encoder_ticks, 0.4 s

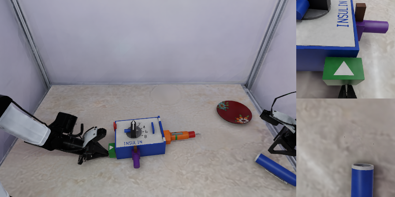R joints -23 72 53 -66 -25 -66, 222 -409 134, 22 36 -91, 72 -69 -10, 60. L joints -19 102 34 12 52 45, 262 173 34, 7 -86 -51, -99 -13 8, 0. Camera -169 10 665, 77 0 -64, 0 -100 0
1787,2870,2656,1297,1765,1302,60,1837,3210,2431,2184,2636,2565,0

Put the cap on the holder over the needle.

1730,2860,2566,1392,1830,1251,60,1836,3210,2432,2184,2635,2565,0
